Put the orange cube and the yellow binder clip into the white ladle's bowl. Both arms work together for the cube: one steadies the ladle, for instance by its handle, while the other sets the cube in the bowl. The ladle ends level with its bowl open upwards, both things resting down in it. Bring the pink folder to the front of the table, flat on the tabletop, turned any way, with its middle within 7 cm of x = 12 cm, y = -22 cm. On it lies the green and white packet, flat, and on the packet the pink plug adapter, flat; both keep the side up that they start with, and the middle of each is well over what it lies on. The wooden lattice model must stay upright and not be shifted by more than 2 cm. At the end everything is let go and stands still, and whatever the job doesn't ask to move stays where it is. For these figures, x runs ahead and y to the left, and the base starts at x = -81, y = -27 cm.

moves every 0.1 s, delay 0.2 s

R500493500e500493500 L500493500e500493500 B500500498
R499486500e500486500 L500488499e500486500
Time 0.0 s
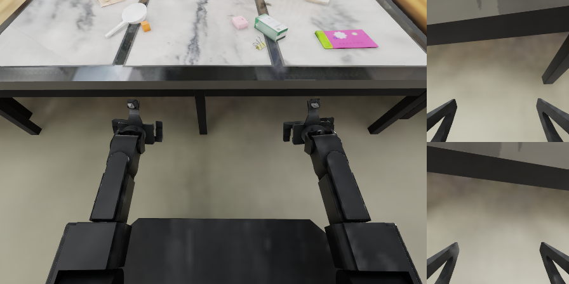C560 R577632348508556583599484501099e584605231 L442632348490556582599513502099e436605231

R499480500e499479500 L500481499e500479500
R499474499e499474499 L500475499e500473500
R500470499e500469499 L500471499e500469500
R500465500e500465500 L500467499e500465500
R499461501e499462500 L500462500e500461500
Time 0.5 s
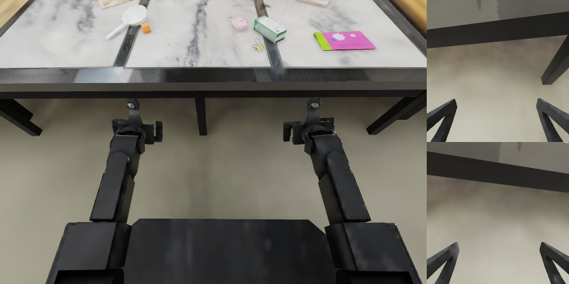C560 R576634347508556583599484501099e583607231 L440634347490556582599513503099e436608230

R499459501e499458500 L501460500e501458500
R500460500e499454499 L501460500e501454500
R501465500e498455499 L500465500e501455500
R501472500e497458499 L501472501e501458500
R501477500e496462499 L500478500e501461500
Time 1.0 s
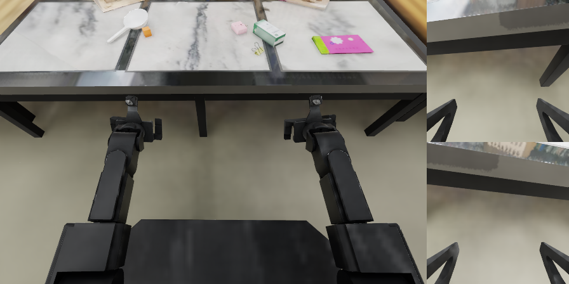C561 R577633347509556583599484499099e583610230 L443633349491556582599513502099e436610233

R501481500e496465499 L500481499e501464500
R501483499e496468499 L500485499e501467500
R501485498e497470499 L500486499e501470500
R501484499e498473499 L500486498e501473500
R501484500e498476500 L500484499e501476500
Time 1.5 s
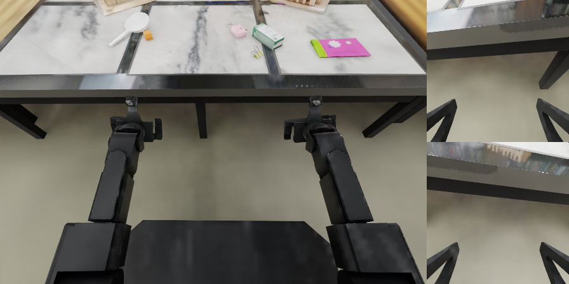C560 R574634349507555583599484501099e582609232 L439634349490556583599513504099e434610232

R500484500e498479500 L500484500e501479500
R499484500e498482499 L500485500e501482500
R499486500e498485499 L500487500e501485500
R499489500e498488499 L500490500e501488500
R499492500 L499493500e501491500
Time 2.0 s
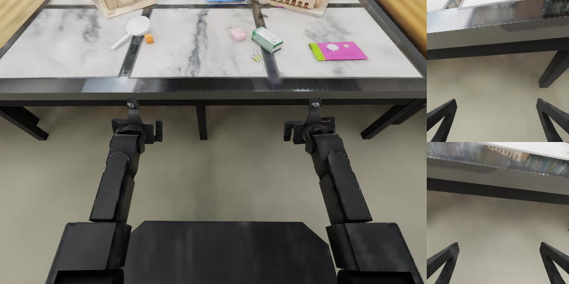C560 R577634344509556583599485500099e583607227 L442634346491556582599513502099e435608230

R499495500 L499496500
R498497500 L500498500
hold
hold
hold
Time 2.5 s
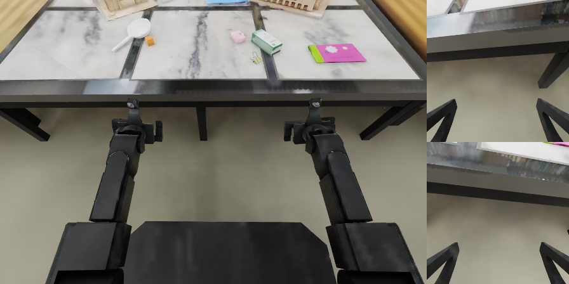C560 R577633348508556583599485501099e584606231 L441633348490556582599513503099e436607231

hold
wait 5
R499490500500499501500 L500490500500501499500
R499481499500498502500 L501480500500502498500
R498459499501496503493 L502458500501505497493
R497445498501495505493 L502442500502507496493
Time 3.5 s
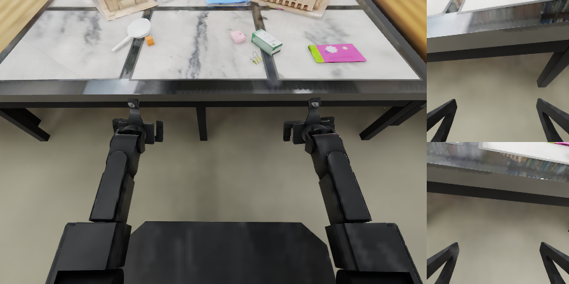C560 R575631348506557582599486503099e584606231 L443632348493558581599512501099e435607232

R501431500503494504490 L497428501504507496490
R502427500503494504494 L498424502505507496494
R501429503505495504492 L500427504505507497492
R500435503505495504495 L501436503504506497500
R500456500503496502495 L499452503504504498500
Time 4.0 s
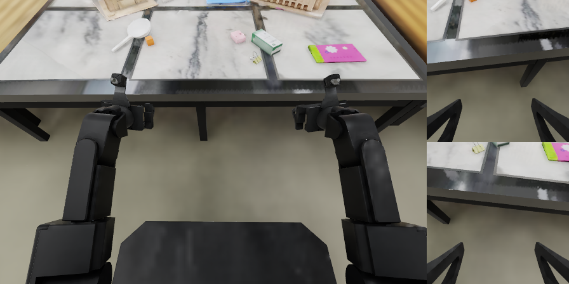C560 R573606345491559580599497512084e588605233 L446606346510559580599501487084e430605234

R502467502503498500500 L499464502504503499500
R501482501 L498481500
R502488502 L497488501
R503493501 L497492501
R503494501 L497493501
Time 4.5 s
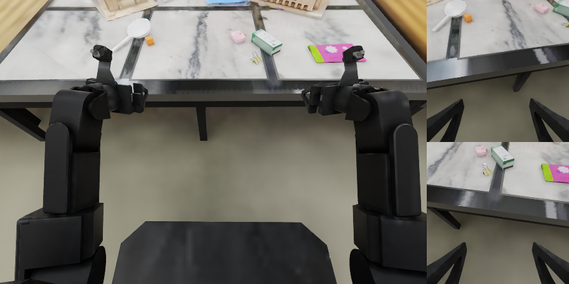C560 R572594345487558581599500516080e590603237 L447594346515557581598499483082e427603239

R502495501 L497493501
R501496501 L497493501
R500498500 L497494501
L499496500
L500498500
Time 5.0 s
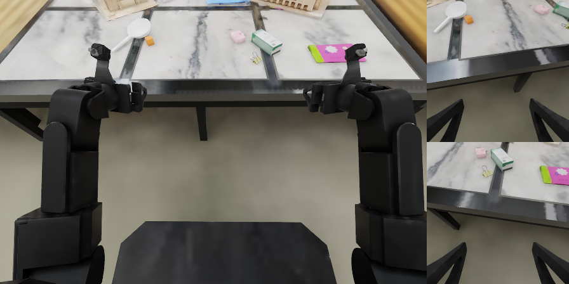C560 R572593345487557581599500517080e591603238 L446593346515556581598500482082e426603239

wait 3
B504503500
B508506500
B512508500
B516510500
B517511500
B518512500
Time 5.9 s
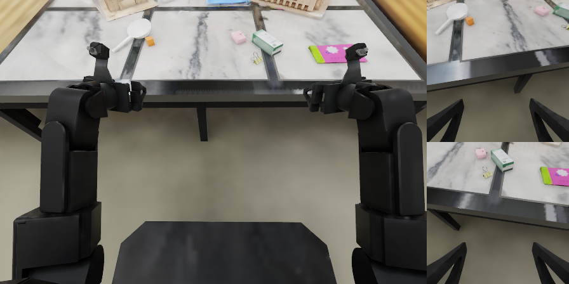C560 R572593346487557581599500517080e591603239 L445592347515556581598500482082e426603240

B518512500
B518512500
B518512500
B518512500
B518512500
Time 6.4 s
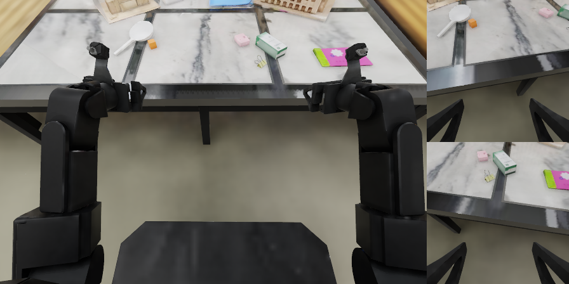C560 R570592346486557581599500517080e590602239 L444592347514556582599500483082e425602239

B518511500
B518511500
B518511500
B518512500
B518512501
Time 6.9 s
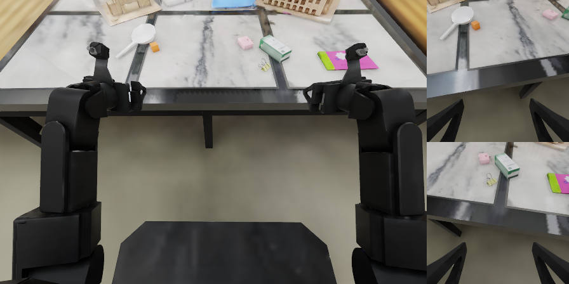C560 R567590346486557581599500517080e587600239 L441589347515556581598500483082e422600240

B518512500
B518512500
B518511500
B517511500
B517511500
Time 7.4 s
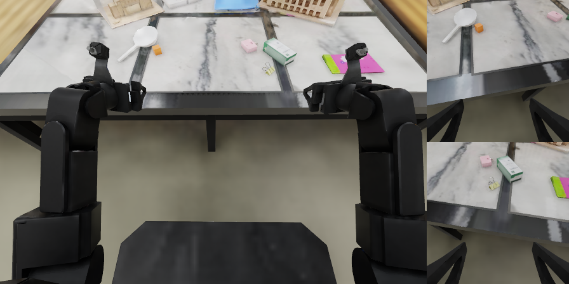C560 R570593345487557581599500516080e588603237 L443592346515556581598500482082e423603239

B517512500
B518512501
B518512500
B518512500
B518512500
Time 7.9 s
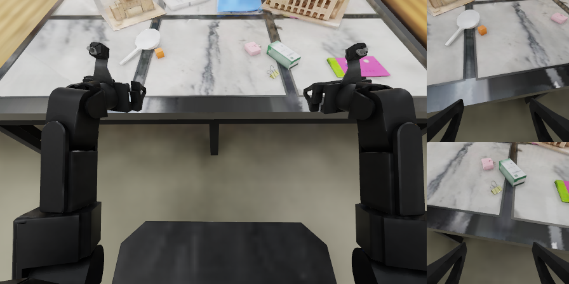C559 R569592345487557581599500516080e588602237 L443591347515556581598500482082e423602239

B518511501
B518511500
B518511500
B518512500
B518512500
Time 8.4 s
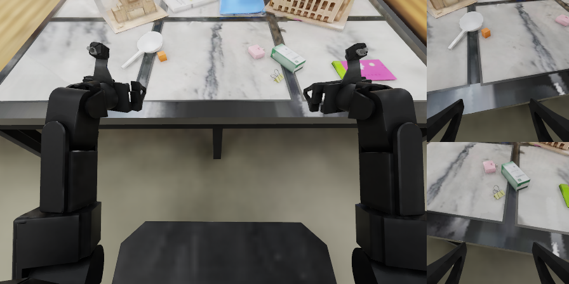C559 R570593347486557581599500517080e590603240 L444592348514556581599500483082e425603240

B518512500
B518512500
B518512500
B518512500
B518511500
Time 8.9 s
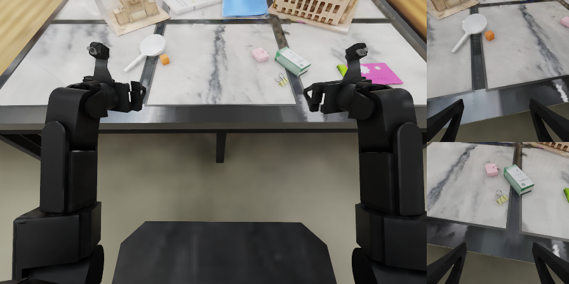C560 R570593345487557581599500517080e589603238 L444592347515556581598500482082e424603239

B518511501
B517511501
B517512500
B517512500
B518512500
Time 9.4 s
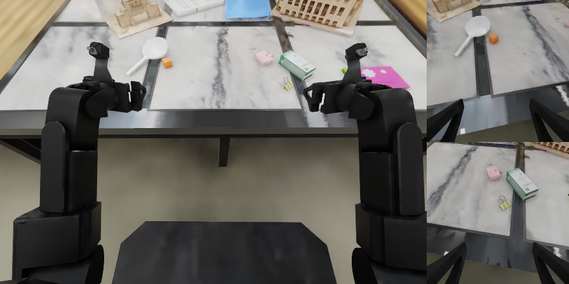C559 R570593346487557581599500516080e588603239 L444592348515556581598500482082e424603241

B518512500
B518511500
B518511500
B518511500
B518512501
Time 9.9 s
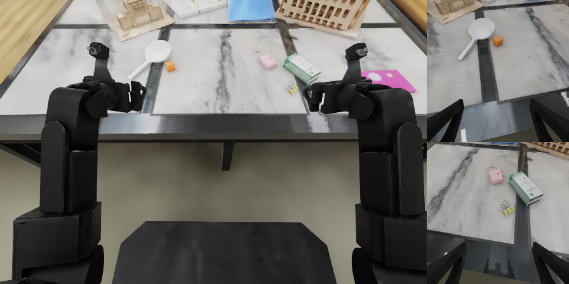C559 R568593350487557581599500516080e587602243 L442592351515556581598500482082e422603244

B518512501
B518512500
B518512500
B518512500
B518511500
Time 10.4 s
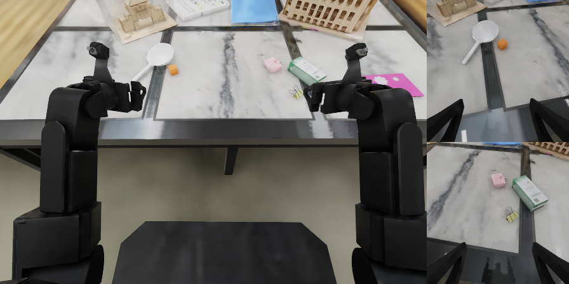C560 R571593345487557581599500516080e590603238 L445593347515556581598500482082e425603240

B518511500
B518511500
B517512500
B517512500
B517512500
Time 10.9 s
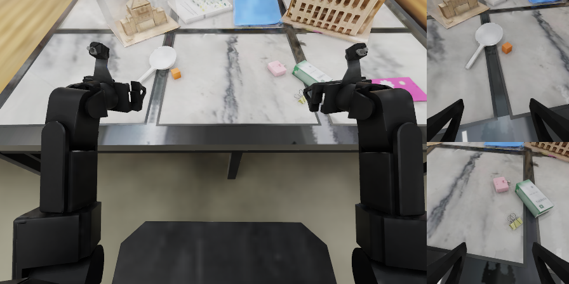C559 R570591346487557581599500516080e588601239 L444591348515556581598500482082e423601241

B518512501
B518511501
B518511500
B518511500
B518512500
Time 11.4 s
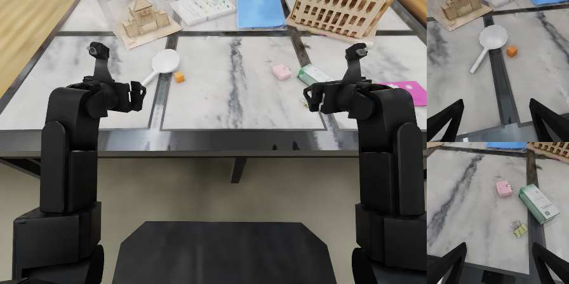C560 R568593347487557581599500517080e587603239 L441592348515556581598500482082e422603240

B518512500
B518512500
B518512501
B518512501
B518512500
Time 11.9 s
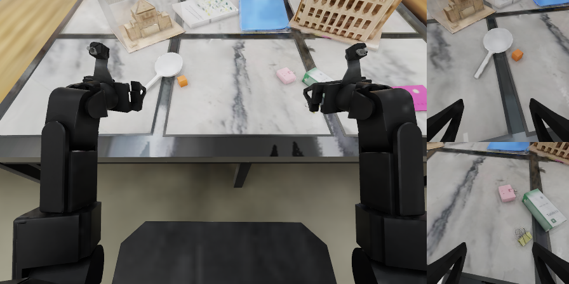C560 R569594346487557581599500516080e587603238 L442593347515556581598500482082e422604240

B518511500
B518511500
B518511500
B517512501
B517512500
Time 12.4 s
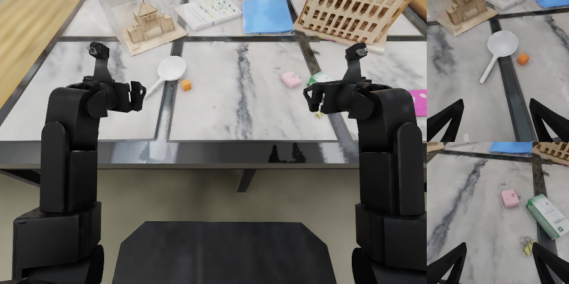C560 R567594342486557581599500517080e587603234 L441593342514556582599500483082e422604235

B517512500
B518512500
B518511500
B518511501
B518511501
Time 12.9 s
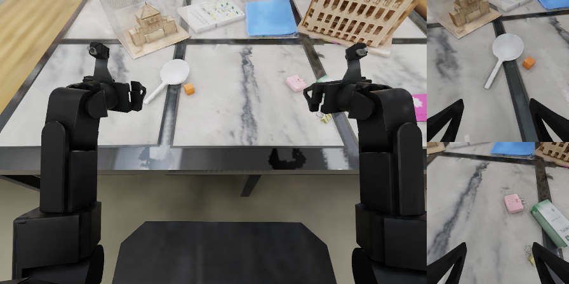C559 R568592349485557581598500519080e589602242 L442591347513556582599500485082e424602240

B518512500
B518512500
B518512500
B518512500
B518512500
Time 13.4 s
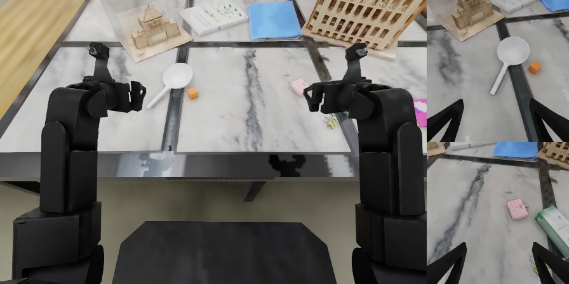C560 R571598347487557581599500516080e590608239 L445597349515556581598500482082e425608242

B518511501
B518511501
B518511500
B518512500
B518512500
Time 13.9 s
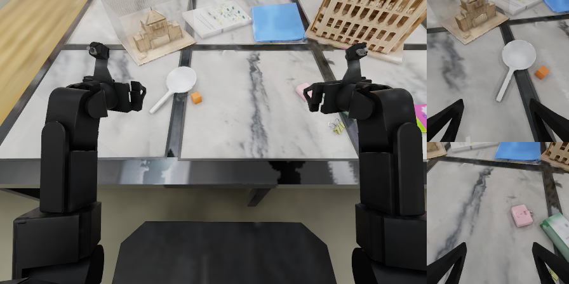C561 R574596344486557581598500517080e594606237 L448595344514556582599500483082e429606236

B517512500
B518512500
B518512501
B518511500
B518511500
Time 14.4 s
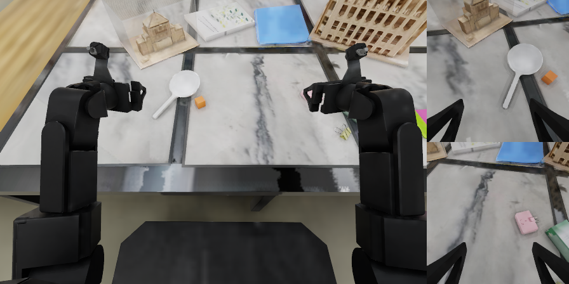C560 R569592344487557581599500517080e589602237 L443592345515556581598500483082e424603238

B518511500
B517512500
B517512501
B518512501
B518512500
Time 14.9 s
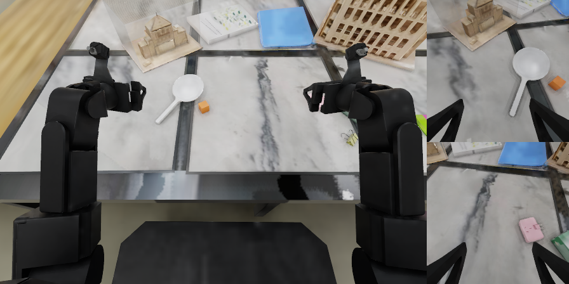C560 R570592345487557581599500516080e589602238 L444591347515556581598500482082e424602240

B518511500
B518511500
B518511500
B518512500
B518512500
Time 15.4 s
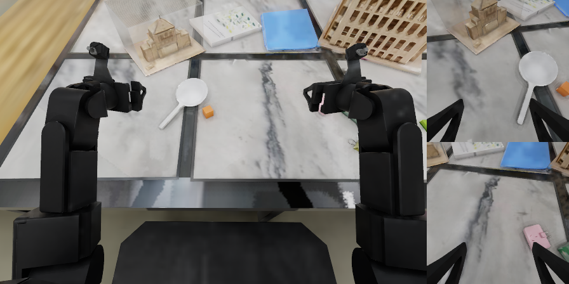C559 R565594351486557581598500518080e586604244 L439593351514556582599500483082e420604244

B514509501
B509506500
B505504500
hold
hold
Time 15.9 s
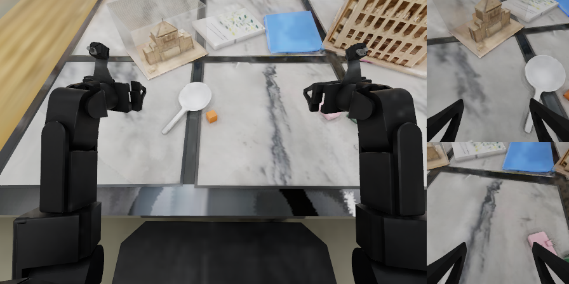C560 R568592346487557581599500517080e587602238 L442592347515556581598500482082e422602239

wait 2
R490502500498499500500 L504506495497504501494
R480505499497498499500 L509514491495508502494
R458509499495495499500 L517529482491515504485
R441511498493493499500 L526544473486521505488
R431511499493492499494 L524552470484521506484
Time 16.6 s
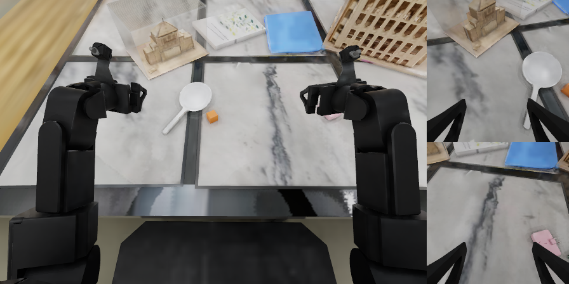C560 R563596344486562577598498518080e584603240 L447593344523559577595501470070e419601239

R431512499493492499494 L521548473486519506491
R432514499492492499494 L515536480489514504491
R432518499491492498500 L512528484491510502500
R432518499491492498495 L505518491495504502500
R431518498490492498500 L502511495497501501500
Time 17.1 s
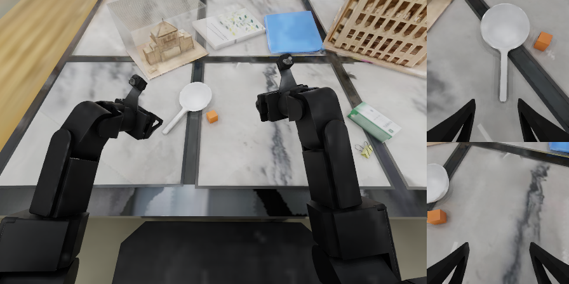C560 R531603343480572566595498531072e569605247 L457610334538574556582501443050e413598236

R438516498491492498500e477493524 L500507496
R443514499492493498500e483491526 L500507496
R461512500494494497500 L500507497
R473510500495497498500 L500507497
R484505500498498499500 L500506497
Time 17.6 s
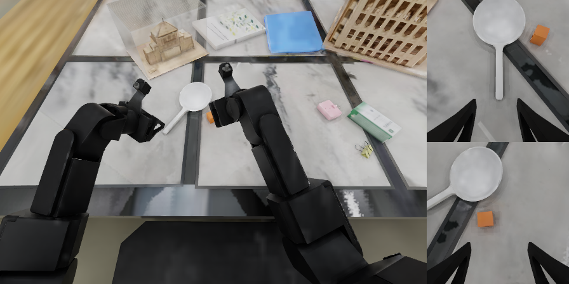C560 R504610341476581553591500541069e557604255 L457611333538575555582501442050e412598236

R493501501e503496508 L500504497
R499499502e506496507 L500502499
R500498503
R502499503
R502500503
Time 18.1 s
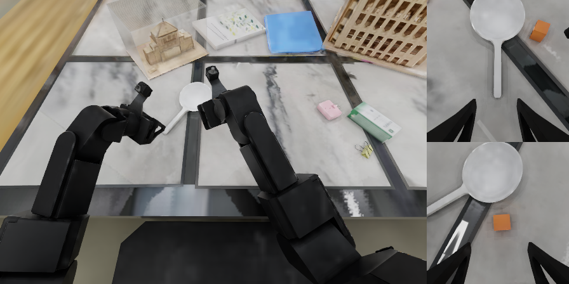C560 R499611341475582551590500543069e555603258 L457613332538576553582500442050e412598236

R502500502
R502500501
hold
hold
hold
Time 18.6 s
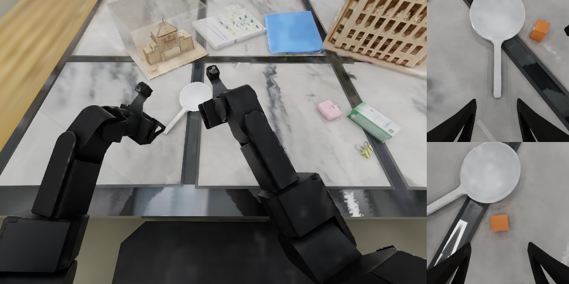C560 R500611341476582551590500543069e555603258 L457613332538576553582500442050e412598236

R498508505499498500500 L503508504
R496516509499496500500 L506517508
R497522511499496499495 L509521508
R498523510499497499495e512493513 L510519509
R497520508e511493514 L514514510
R499516508 L514511512
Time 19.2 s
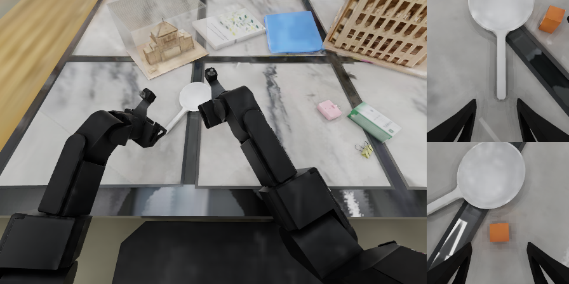C560 R497618345472582550588502547064e556602261 L457622334535577553582502443050e413598237

R495514506 L512506510
R492515505 L509504507
R493512504 L508499505
R492507502e502495509 L508497504
R491501499499499501495e502495507 L508495504501500498495
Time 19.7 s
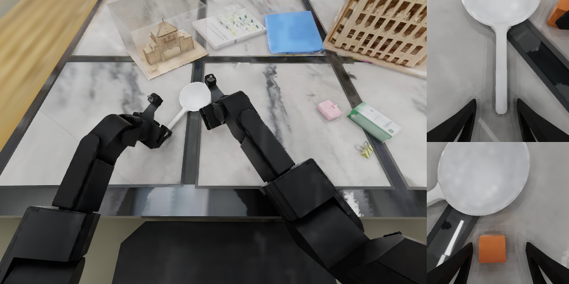C560 R498626350475583550588499547064e559599265 L459627336535577552582501443050e415599238

R495499499500498499495 L508495504501500498495
R502500500500501500495 L508495504501501498495
R502500500500501500495 L508495504501501498495
R500500499500500501495 L506496504501500498495
R500500499500500501495 L504497502500500499495
